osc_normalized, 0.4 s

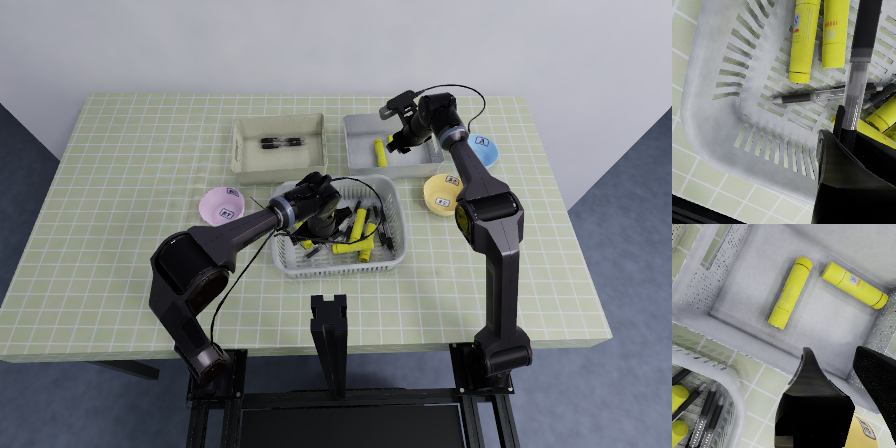R 522 -153 125, 36 10 -93, 51 -86 10, 35. L 265 63 103, 9 6 -99, 49 -87 -1, 14. Camera -138 14 894, 48 2 -87, 0 -100 -2

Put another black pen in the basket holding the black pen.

[0.000, 0.000, 0.000, 0.000, 0.000, 0.000, 0.28, 0.004, -0.001, 0.022, -0.016, -0.011, 0.004, 1.00]
